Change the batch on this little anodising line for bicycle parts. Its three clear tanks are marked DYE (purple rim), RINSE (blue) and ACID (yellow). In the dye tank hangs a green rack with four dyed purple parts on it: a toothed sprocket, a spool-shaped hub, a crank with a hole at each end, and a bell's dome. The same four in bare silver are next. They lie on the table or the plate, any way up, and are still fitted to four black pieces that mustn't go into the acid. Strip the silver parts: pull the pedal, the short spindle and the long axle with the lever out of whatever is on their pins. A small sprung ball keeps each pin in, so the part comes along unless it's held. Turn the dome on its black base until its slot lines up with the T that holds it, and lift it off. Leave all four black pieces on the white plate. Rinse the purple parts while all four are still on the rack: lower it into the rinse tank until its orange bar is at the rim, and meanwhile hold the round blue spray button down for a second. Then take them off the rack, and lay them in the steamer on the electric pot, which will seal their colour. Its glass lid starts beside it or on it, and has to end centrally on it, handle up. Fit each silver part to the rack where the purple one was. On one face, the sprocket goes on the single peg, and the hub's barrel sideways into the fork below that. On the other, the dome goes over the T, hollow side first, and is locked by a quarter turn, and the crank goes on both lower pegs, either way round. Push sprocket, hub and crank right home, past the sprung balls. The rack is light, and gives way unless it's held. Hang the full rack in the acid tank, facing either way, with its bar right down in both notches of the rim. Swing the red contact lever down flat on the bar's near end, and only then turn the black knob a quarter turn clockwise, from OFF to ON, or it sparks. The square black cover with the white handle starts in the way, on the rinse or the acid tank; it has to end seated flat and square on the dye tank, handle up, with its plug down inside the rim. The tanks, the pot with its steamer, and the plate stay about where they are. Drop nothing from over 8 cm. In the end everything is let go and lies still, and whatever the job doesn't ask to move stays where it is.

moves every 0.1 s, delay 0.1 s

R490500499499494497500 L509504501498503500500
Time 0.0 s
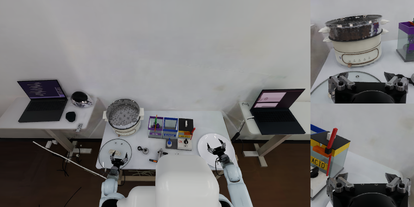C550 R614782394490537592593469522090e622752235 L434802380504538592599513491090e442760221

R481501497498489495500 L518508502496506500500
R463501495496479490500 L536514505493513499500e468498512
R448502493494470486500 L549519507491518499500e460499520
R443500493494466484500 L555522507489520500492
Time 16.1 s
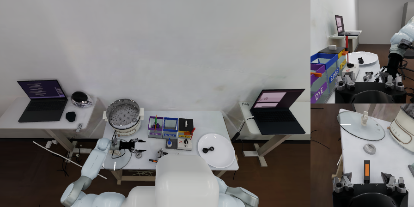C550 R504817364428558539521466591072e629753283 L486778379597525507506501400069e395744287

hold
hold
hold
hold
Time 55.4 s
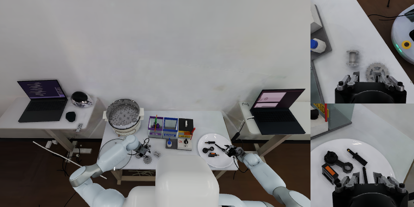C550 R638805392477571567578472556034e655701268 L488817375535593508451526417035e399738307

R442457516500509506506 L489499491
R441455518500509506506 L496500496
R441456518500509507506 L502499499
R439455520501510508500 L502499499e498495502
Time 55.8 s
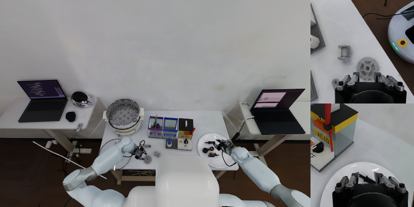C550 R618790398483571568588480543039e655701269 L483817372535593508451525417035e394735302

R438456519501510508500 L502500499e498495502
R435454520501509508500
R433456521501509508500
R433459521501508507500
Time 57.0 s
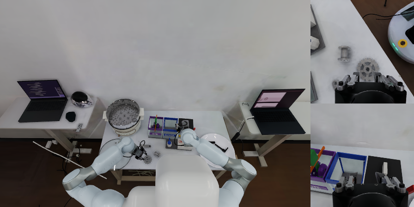C550 R549768421499570572600497504046e624735319 L483817372535593508450526417035e393734302

R426512518499504501500
R426512518500505501500
R426513517500505501500
R426514516499505501500e427494528
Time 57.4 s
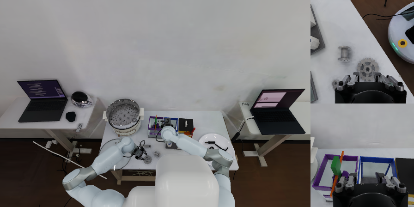C550 R523774429504570571600499495046e600738335 L483817372535593508450526417035e393734302

R443509512499504501500e445488522
R460504509
R481501506 Le498496502
R493500502 Le498496502
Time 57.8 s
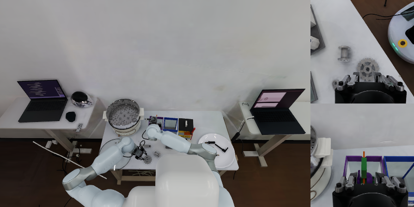C550 R504778433507571570600500490046e581736343 L483817372535593508450526417035e393734302

hold
hold
hold
R501504506501501499500
R502509512
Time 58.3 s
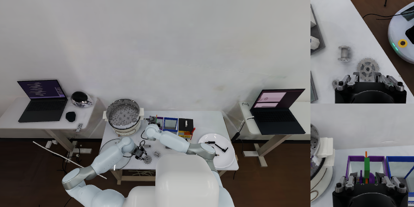C550 R503778434507571570600500490046e579735343 L483817372535593508450526417035e393733303

R503517518
R504522524e494491506
R504519519e494490506
R504512514
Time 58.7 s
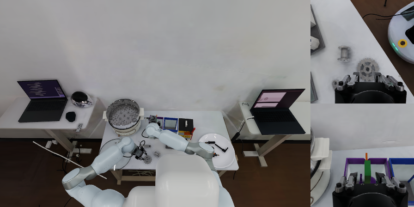C550 R504785441507571571599500490046e577734344 L483817372535593508450526417035e393733303

R500505506500500499460
R501502502500500499460
R499499500500500499465
R500500500500500499485e500494503
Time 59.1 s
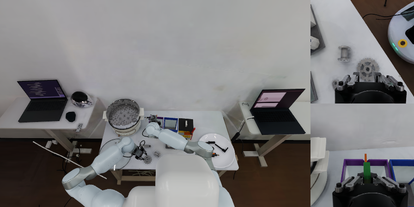C550 R504787444508570570599499490015e576733345 L483817372535593508450526417035e393733303

R500500500500500500487e501494503
R501500501500500500487
R501500501500500500487
hold
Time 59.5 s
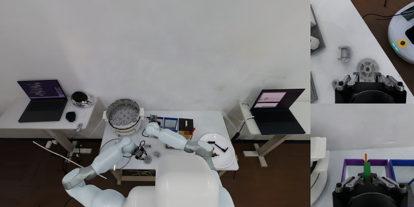C550 R504787444508570570599499490014e576732345 L483817372535593508450526417035e393733303

hold
R501492500
R501484500
R500466501
R500452503
R497444504
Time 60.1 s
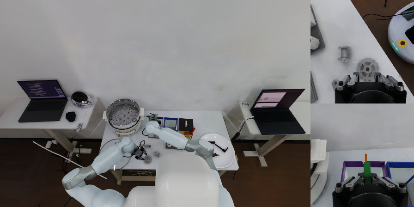C550 R505781443509571569599497489014e577729347 L483817372535593508450526417035e393733303

R497444503e504470512
R498444502e504466512
R499442503
R502446502
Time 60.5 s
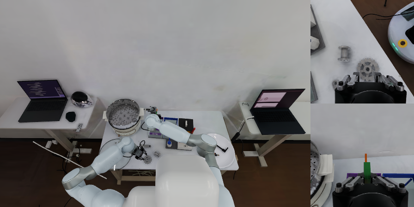C550 R505761443509571569599498489014e579719350 L483817372535593508450526417035e393733303

R505450501
R530467499e533474501
R553484498e556479494
R571493499
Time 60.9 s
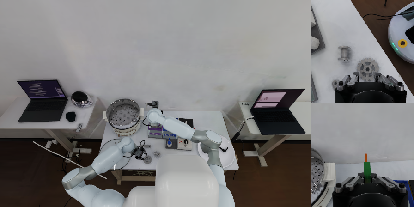C550 R510747442507571570600499491014e585711351 L483817372535593508450526417035e393733303

R572495498501502500490
R553496497
R539497499e537483487
R517497499e520483494
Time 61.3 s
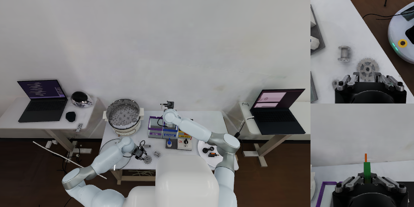C550 R534747440508571570599499489014e605708346 L483817372535593508450526417035e393733303

R509494501
R501495501
R499497500
R499496500
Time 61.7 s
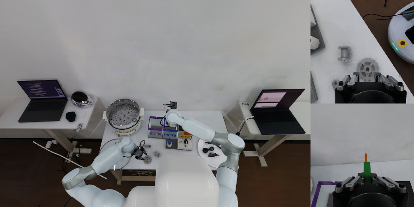C550 R537746440508571570599499489014e609705344 L483817372535593508450526417035e393733303

R499496501
R499497501
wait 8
R500503500 L507497505499497498491
R500506500 L515494511497494496491
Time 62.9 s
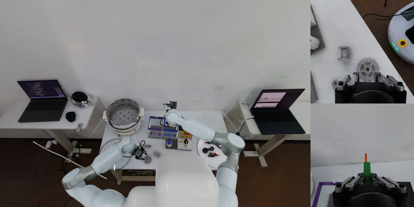C550 R537745440508570570599499489014e609705344 L484817372535593508451526417034e394734304

R500518499500499501490e505497498 L530489524494489491473
R500528499e505500498 L540486533492485488478
R504534498 L545488538491482487480
R503536499 L546491539490482486494
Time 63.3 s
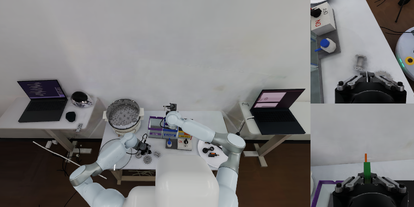C550 R536751441507570571600501490014e610705344 L497813380546588506469522408003e401739309

R502547498 L546496539490482486500
R503552498 L545499540490481486500
R502555497 L546501538490481486500
R500554497 L545502537490482486500
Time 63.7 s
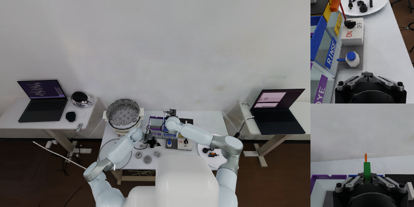C550 R537767441507569572599501490014e610711343 L517810396562578508497512401000e416747317

R500542496 L533503527492486490500
R500532496 L522503519494490493500
R500519498 L510502509497495496500
R500515498 L503502502
